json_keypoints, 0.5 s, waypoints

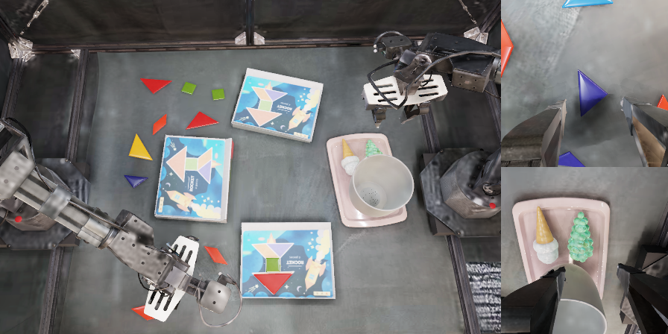R 127 -281 143, -2 -2 -100, 9 -100 2, 45. L -175 168 27, 0 1 -100, -92 39 0, 51. Camera -279 25 918, 37 -1 -93, -3 -100 0
{"right": {"points": [129.4, -278.8, 263.1, 123.9, -248.8, 142.6, 129.6, -313.6, 143.7]}, "left": {"points": [-175.4, 167.2, 147.5, -208.0, 182.4, 27.6, -142.8, 154.6, 27.3]}}

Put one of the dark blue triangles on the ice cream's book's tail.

{"right": {"points": [129.5, -278.6, 263.0, 123.8, -248.6, 142.4, 129.6, -313.8, 143.7]}, "left": {"points": [-174.9, 168.6, 130.4, -207.2, 184.2, 10.5, -141.8, 156.1, 10.4]}}
